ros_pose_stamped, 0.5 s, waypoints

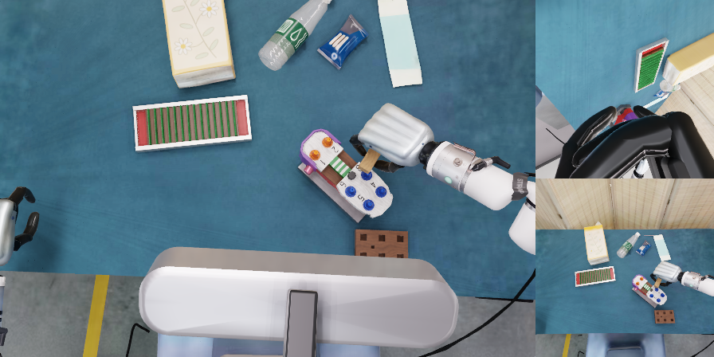R 427 -176 190, -38 32 -87, 64 77 0, 21, tips -22 103 110, -42 122 137, -43 79 92, -54 79 74, -68 84 61. L 320 420 187, 42 -61 -67, 88 9 47, 17, tips 29 97 114, 53 115 133, 49 78 87, 63 78 74, 72 83 55. Camera 209 1 1117, 19 1 -98, 3 -100 0
right_pose: {position: {x: 0.4273, y: -0.1763, z: 0.1901}, orientation: {x: -0.326, y: -0.909, z: -0.088, w: 0.243}}
right_gripper: {position: 0.0210}
right_thumb: {thumb_x: -0.0219, thumb_y: 0.1032, thumb_z: 0.1102}
right_index: {index_x: -0.0416, index_y: 0.1216, index_z: 0.1371}
right_middle: {middle_x: -0.0427, middle_y: 0.0793, middle_z: 0.0925}
right_ring: {ring_x: -0.0543, ring_y: 0.0789, ring_z: 0.0742}
right_little: {little_x: -0.0684, little_y: 0.0842, little_z: 0.0614}
left_pose: {position: {x: 0.3202, y: 0.4196, z: 0.1866}, orientation: {x: 0.671, y: 0.621, z: -0.056, w: 0.401}}
left_gripper: {position: 0.0174}
left_thumb: {thumb_x: 0.0285, thumb_y: 0.0975, thumb_z: 0.1143}
left_index: {index_x: 0.0529, index_y: 0.1152, index_z: 0.1333}
left_middle: {middle_x: 0.0494, middle_y: 0.0780, middle_z: 0.0866}
left_ring: {ring_x: 0.0633, ring_y: 0.0782, ring_z: 0.0739}
left_little: {little_x: 0.0722, little_y: 0.0835, little_z: 0.0546}

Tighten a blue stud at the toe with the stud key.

right_pose: {position: {x: 0.4181, y: -0.1836, z: 0.1834}, orientation: {x: -0.264, y: -0.931, z: -0.072, w: 0.243}}
right_gripper: {position: 0.0000}
right_thumb: {thumb_x: -0.0217, thumb_y: 0.1029, thumb_z: 0.1110}
right_index: {index_x: -0.0415, index_y: 0.1213, index_z: 0.1370}
right_middle: {middle_x: -0.0427, middle_y: 0.0793, middle_z: 0.0924}
right_ring: {ring_x: -0.0542, ring_y: 0.0789, ring_z: 0.0741}
left_pose: {position: {x: 0.3203, y: 0.4194, z: 0.1867}, orientation: {x: 0.671, y: 0.621, z: -0.056, w: 0.401}}
left_gripper: {position: 0.0180}
left_thumb: {thumb_x: 0.0281, thumb_y: 0.0980, thumb_z: 0.1135}
left_index: {index_x: 0.0528, index_y: 0.1144, index_z: 0.1330}
left_ring: {ring_x: 0.0632, ring_y: 0.0782, ring_z: 0.0738}
